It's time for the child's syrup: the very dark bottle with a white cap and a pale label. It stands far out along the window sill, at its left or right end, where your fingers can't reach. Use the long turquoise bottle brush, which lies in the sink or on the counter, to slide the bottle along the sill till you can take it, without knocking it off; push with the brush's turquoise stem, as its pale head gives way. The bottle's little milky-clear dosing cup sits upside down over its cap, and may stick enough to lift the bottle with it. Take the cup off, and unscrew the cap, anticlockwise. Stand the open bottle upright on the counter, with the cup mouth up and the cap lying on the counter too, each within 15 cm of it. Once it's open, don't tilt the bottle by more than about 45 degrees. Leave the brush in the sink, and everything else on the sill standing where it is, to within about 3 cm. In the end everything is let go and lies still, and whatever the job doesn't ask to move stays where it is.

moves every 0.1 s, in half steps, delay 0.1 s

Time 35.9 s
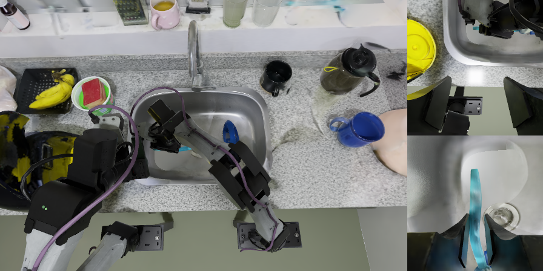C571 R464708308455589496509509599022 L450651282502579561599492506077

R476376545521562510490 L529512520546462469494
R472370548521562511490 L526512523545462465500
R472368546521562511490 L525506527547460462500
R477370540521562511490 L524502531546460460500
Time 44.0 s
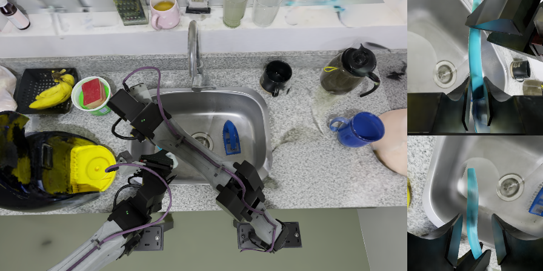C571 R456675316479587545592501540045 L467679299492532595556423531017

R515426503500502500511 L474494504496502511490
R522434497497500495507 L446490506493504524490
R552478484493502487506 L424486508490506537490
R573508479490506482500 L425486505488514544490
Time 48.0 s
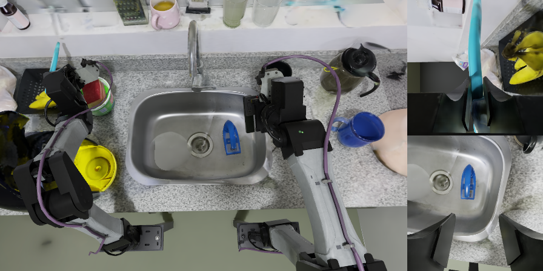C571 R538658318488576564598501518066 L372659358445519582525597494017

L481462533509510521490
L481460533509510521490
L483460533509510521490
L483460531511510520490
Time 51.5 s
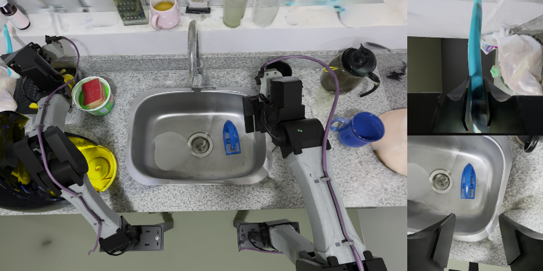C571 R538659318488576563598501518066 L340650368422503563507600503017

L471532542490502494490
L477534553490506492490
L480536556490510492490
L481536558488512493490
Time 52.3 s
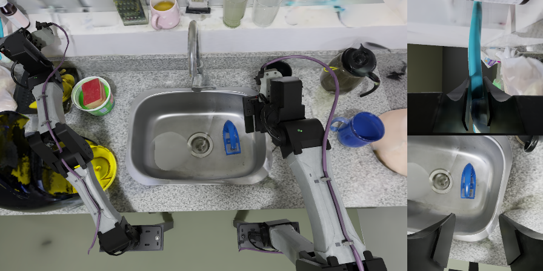C571 R538659318488577563598501518066 L331650383425501566506600505017

L514534517486516493490
L520528516490522494490
L524528515489528496490
L540512513493534497490
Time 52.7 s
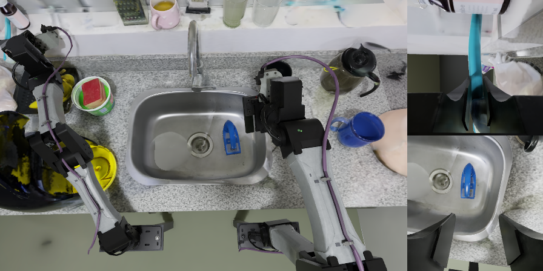C571 R538659318488577563598501518066 L332657385431507572509600499017

L557462513502538501490
L574460518500542502490
L583462522500542502490
L591462522503544503490
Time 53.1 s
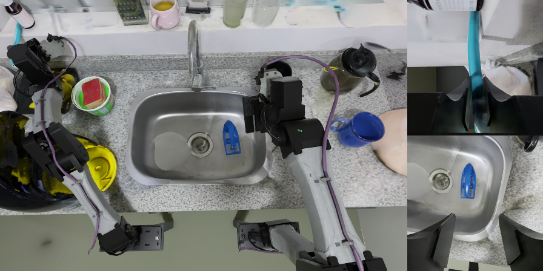C571 R538659318488577563598501518066 L335660385440510580511599496017

L595462521503546503490
L600462522503546503490
L604462525503546503490
L609462526503544503490
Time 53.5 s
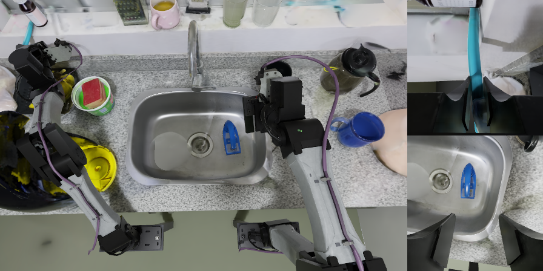C571 R538659318488577563598501518066 L343660386454510588510599494017

L615462524503544503490
L618462522503542503490
L620462519503542503490
L624462510503532503490
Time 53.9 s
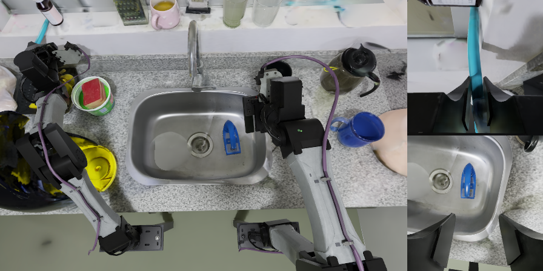C571 R538659318488577563598501518066 L353660389469510594509599492017

L626462501503524503490
L600462499502516501490
L594462498504512501490
L581464493505508503490
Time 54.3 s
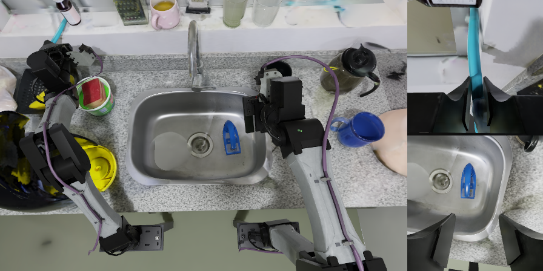C571 R538659318488577563598501518066 L367659390478511597508599491017

L573464487505504503490
L559462488
L555464489504500501490
L548464487504496501490
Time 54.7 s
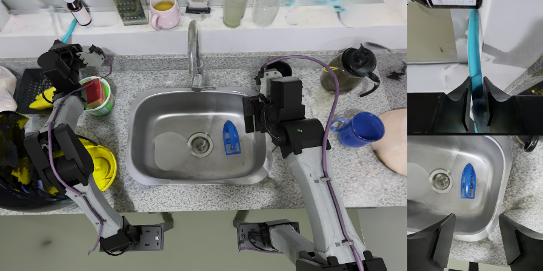C571 R538659318488577563598501518066 L375659390480510598508599491017

L543464484504494501490
L544464486504494501490
L542464486504494501490
L540464485504494501490
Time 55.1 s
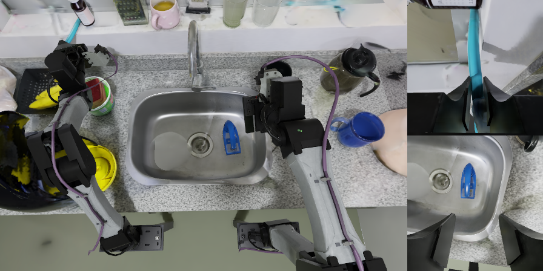C571 R538659318488577563598501518066 L378659389478510597508599491017

L540464485504494501490
L538464485504496499490
L532466486
L528466487
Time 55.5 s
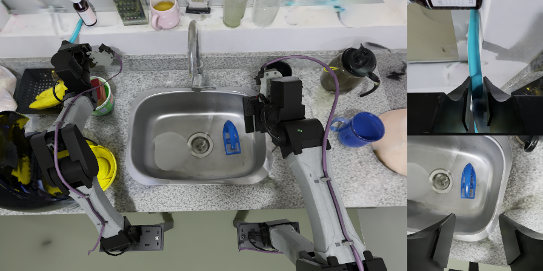C571 R538659318488577563598501518066 L381659389475511596507599491017

L523466486
L522466487
L523466486
L521466491
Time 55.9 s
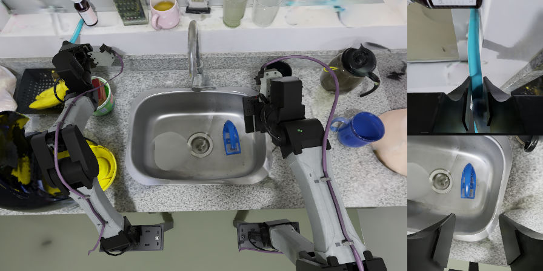C571 R538659318488577563598501518066 L382659388474511596507599491017

L513472495
L505486497
hold
L496510499
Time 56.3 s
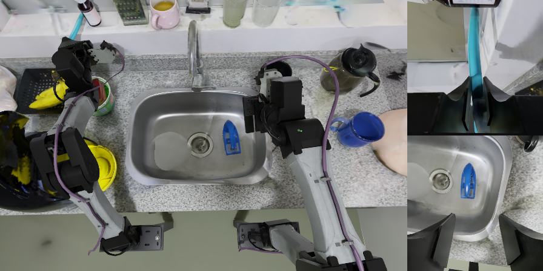C571 R538659318488577563598501518066 L385654387475508596507600494017

L496510501
L496506501
L498508500
L498508500
L498506500
L498506500
L498506500
L498506500
L482502477498494499490
L469498454495488497490
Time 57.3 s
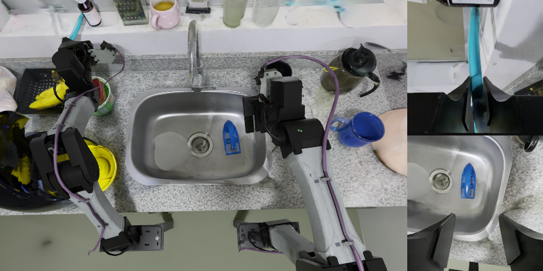C571 R538659318488577563598501518066 L385654387475508596508599493017

L467494428494488491490
L465474414499490486490
L464462406502492481490
L468466409503496479490
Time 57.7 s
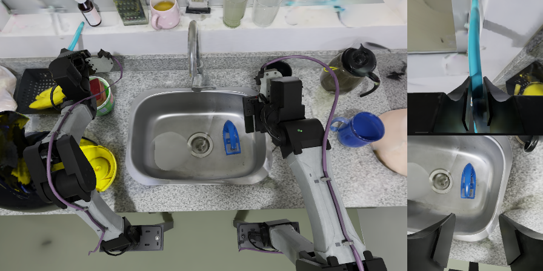C571 R538659318488577563598501518066 L382656377471515595513599489017

L488486421499502478490
L509508432494508475490
L538526450489514472490
L556536460485516471490
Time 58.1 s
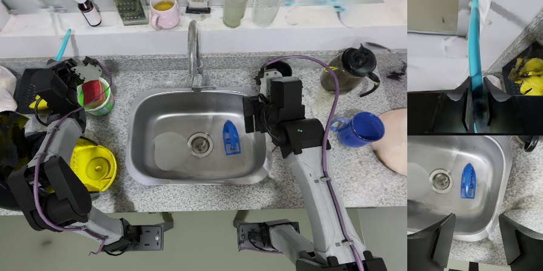C571 R538659318488577563598501518066 L379653363471517594523597490017

L570542467482518469490
L577546470482518469490
L588550473480520468490
L595552476480522468490
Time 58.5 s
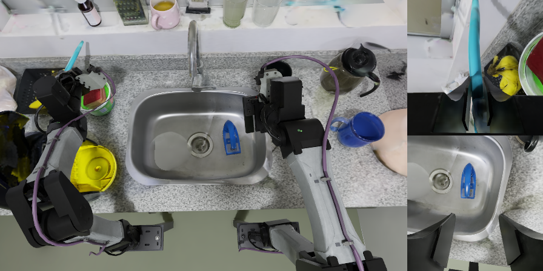C571 R538659318488577563598501518066 L387658357479527594535592481017

L593550474480522468490
L592550470480522466490
L592550470480520466490
L591550468480520466490
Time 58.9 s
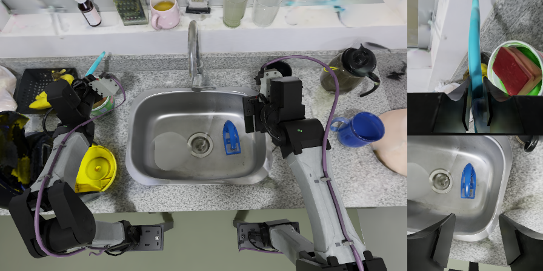C571 R538659318488577563598501518066 L400664353492538592546584470017

L593550468480520466490
L593552466480522466490
L593550466480522466490
L595548465480522466490
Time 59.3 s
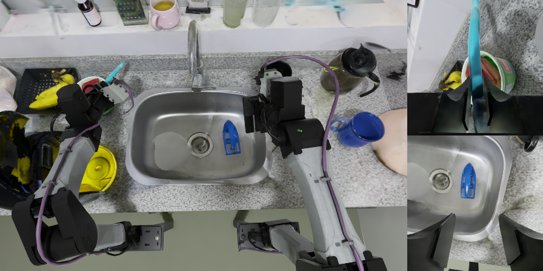C571 R538659318488577563598501518066 L412671349505546589555573459016

L597548465480522466490
L597546465480522466490
L596546463480520466490
L594546464480520466490
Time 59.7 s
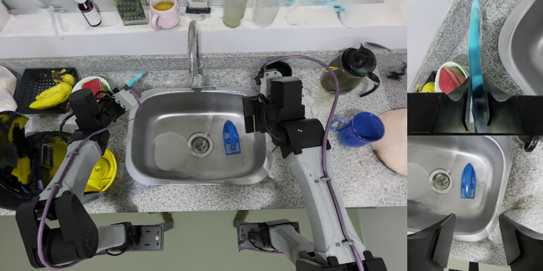C571 R538659318488577563598501518066 L425678345520551584561560448016

L594546462480520466490
L594544462480520466490
L590546462480520468490
L588550465480520468490
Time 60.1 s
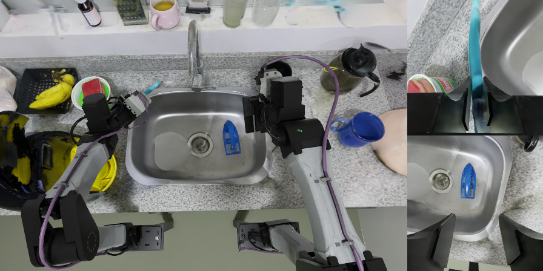C571 R538659318488577563598501518066 L437685340533554577564547439016

L583554468481518470490
L579560471481516470490
L575568478483514471490
L571576479483512471490
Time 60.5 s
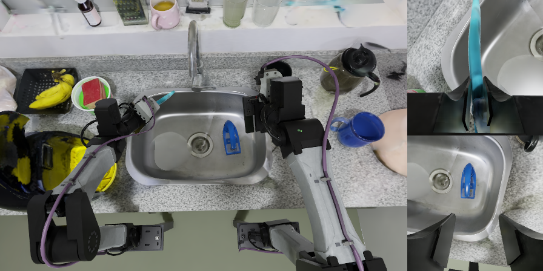C571 R538659318488577563598501518066 L448691335545556570565533431016

L566578483484510475490
L563576487486508477490
L557576491489508478490
L553580492491506478490
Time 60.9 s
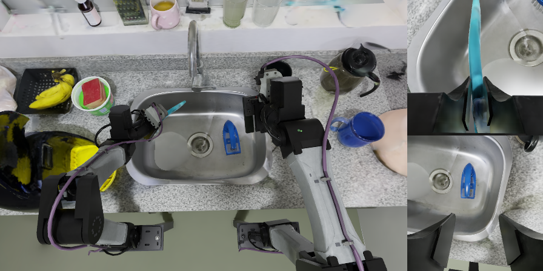C571 R538659318488577563598501518066 L456703332552557563566519427016

L550582492491504479490
L548582493492504481490
L548580493493504481490
L546580493493504481490
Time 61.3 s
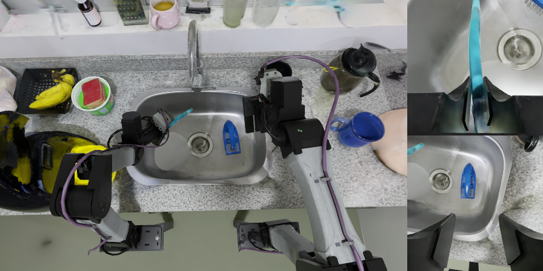C571 R538659318488577563598501518066 L461716330556558559568510427016

L541582492494504483490
L539580493494504485490
L530554495499504486490
L524546498502504489490
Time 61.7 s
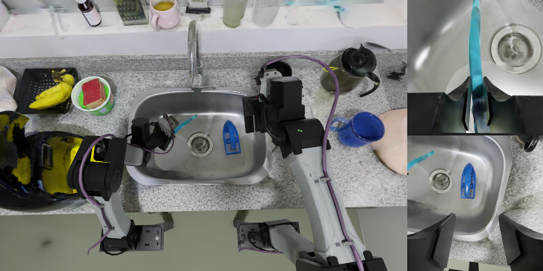C571 R538659318488577563598501518066 L466730328558558557569502427016

L521540503504504491490
L520548499500506492490
L518540498499506494490
L517532502503506493490
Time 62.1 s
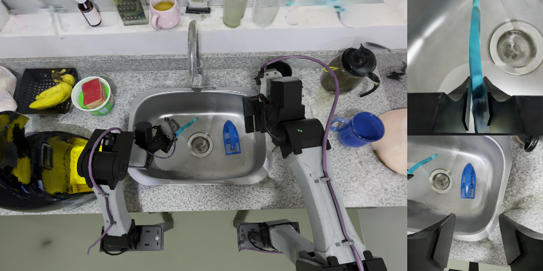C571 R538659318488577563598501518066 L466736328559557557569500428016

L516524507505506495490
L517528504503508495490
L516530500501508496490
L515528503501508496490
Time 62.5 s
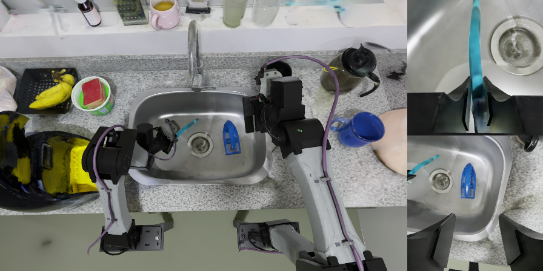C571 R538659318488577563598501518066 L467739328559556558570500428016

L515530501501508496490
L516530498501508496490
L516526496501508496490
L516520496501508496490
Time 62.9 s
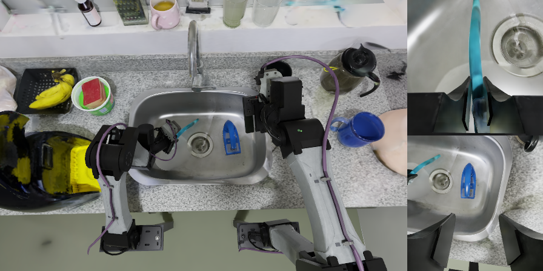C571 R538659318488577563598501518066 L467742329559556558570500428016

L516514496501508496490
L516512496501508496490
L516514496499508496490
L513512495499506496490
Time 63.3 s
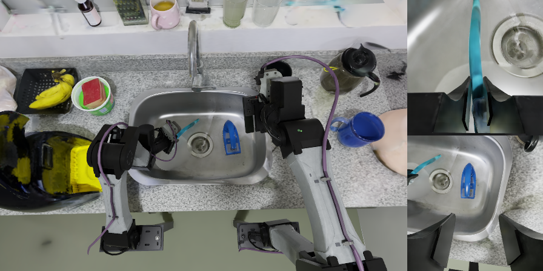C571 R538659318488577563598501518066 L467743329560556558569500428016

L509508496
L503502497
hold
hold
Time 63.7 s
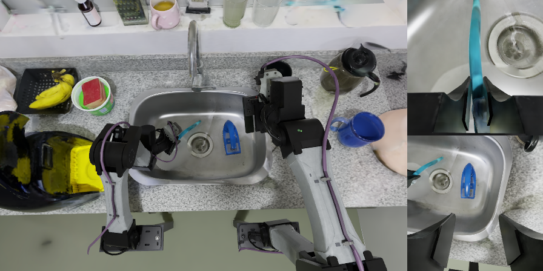C571 R538659318488577563598501518066 L469744328562555556567499426016

hold
hold
L498502499500500500536
L498502499500500500536
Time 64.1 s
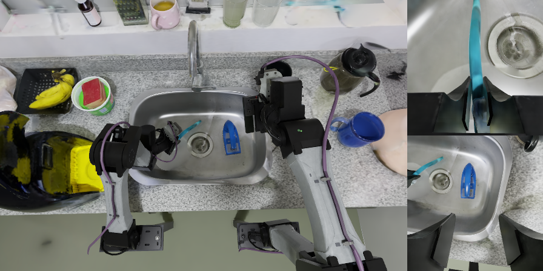C571 R538659318488577563598501518066 L469744328562555556567499426019

L498502499500500500530
L498504499
L498504499
L498504499
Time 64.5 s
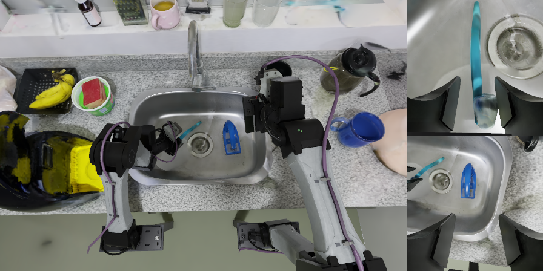C571 R538659318488577563598501518066 L469744328563554556567499426052

hold
L498472500498498500505
L499442502498498500505
L497416505498498500509
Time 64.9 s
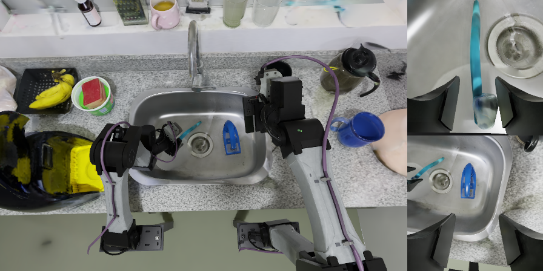C571 R538659318488577563598501518066 L469744328563554556567499426055

L496394507500498500506
L489398505500494500508
L482414494496490499500
L474426488496484499505
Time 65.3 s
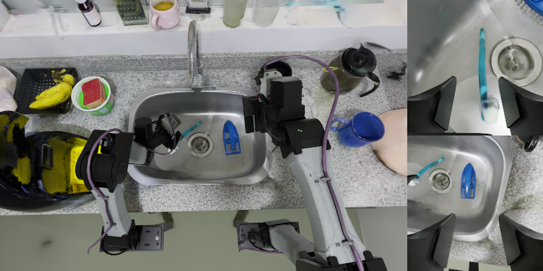C571 R538659318488577563598501518066 L469727333563550559567504426065

L463426492497476497500
L455422500501470496505
L450418508503468497500
L449416512505466497505
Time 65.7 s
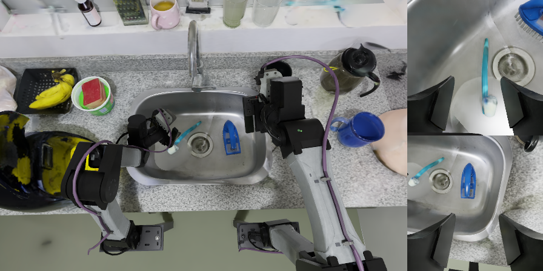C571 R538659318488577563598501518066 L467715333560546565572504431070

L449416510505466497500
L447420510505464497505
L445424511505464497500
L442428516505464497505
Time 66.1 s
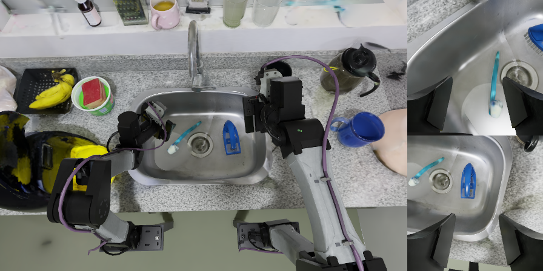C571 R538659318488577563598501518066 L462702337553539575580507440076

L441430518505464495500
L438430525507464494505
L438424533509464496500
L436418544513466495500
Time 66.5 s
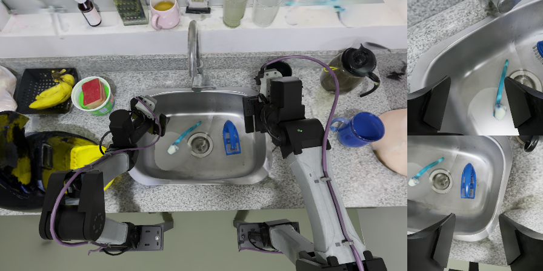C571 R538659318488577563598501518066 L456694340544535582587506451082

L433414549516466496500
L432416551516466496500
L430420553516466496500
L431422555515468494500
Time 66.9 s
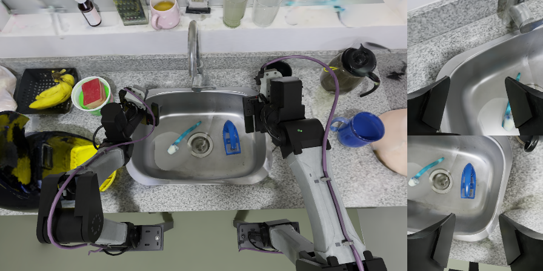C571 R538659318488577563598501518066 L449685347535529589592507462083

L427430558513468495500
L426444561511468495500
L424460563507468494500
L424468563507470494500
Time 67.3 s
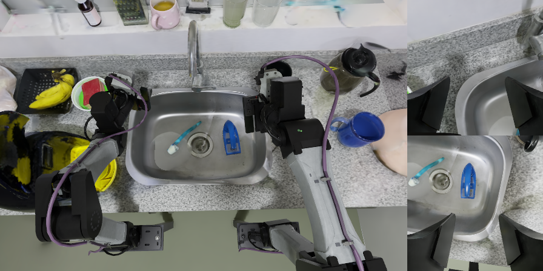C571 R538659318488577563598501518066 L441674357525520595596508473083

L423466565509470494500
L423462565509470494500
L425456565511468495500
L422454563511468495500
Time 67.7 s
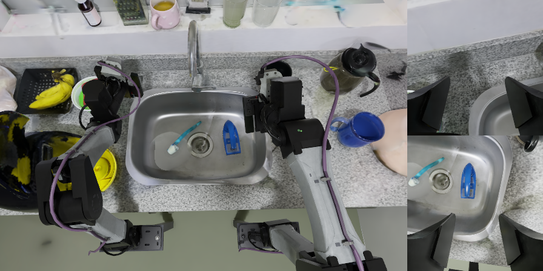C571 R538659318488577563598501518066 L432671368516516597598507483083

L422456563511468493500
L420458562511468493500
L420462562509468494500
L420464560509468494500
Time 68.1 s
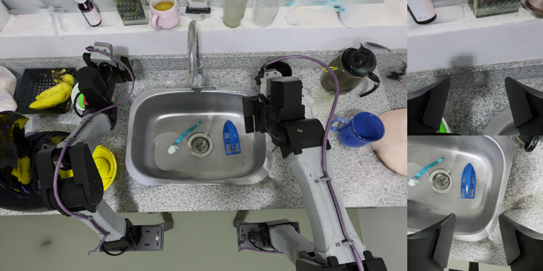C571 R538659318488577563598501518066 L424665379507508599600506493083

L420464560508468492500
L422468553506470492500
L429474546504472493500
L436480535503474493500
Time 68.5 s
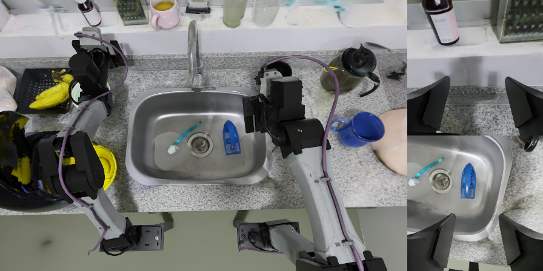C571 R538659318488577563598501518066 L415659389497501600600505503083

L451490520501478494500
L456494514499480494500
L456494514499482494500
L455490517501482494500
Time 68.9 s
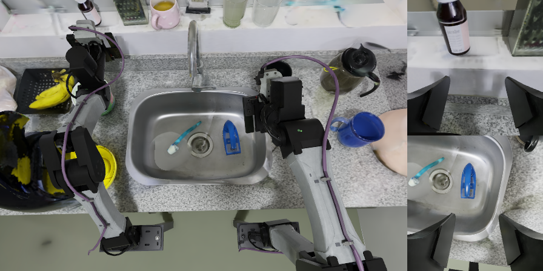C571 R538659318488577563598501518066 L411657394492499600600503508083

L456490514501482494500
L459494510499482494500
L461494509499484496500
L461494509499484496500
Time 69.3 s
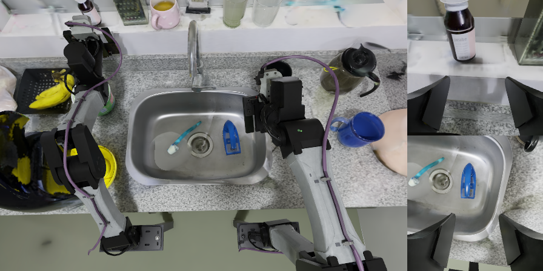C571 R538659318488577563598501518066 L409655397489498599599502511083

L462494511499484496500
L464496506499484496500
L467500501499486494500
L470500497497486495500
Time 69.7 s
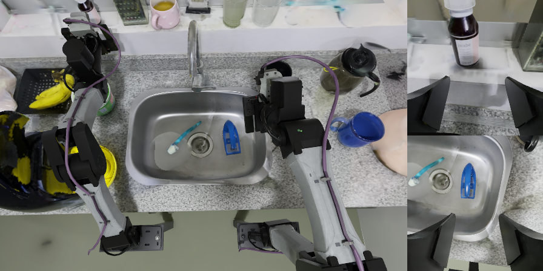C571 R538659318488577563598501518066 L407655399488497599599502512083

L472500496497486497500
L473500498497488497500
L473498498499488496500
L477498497499490496500
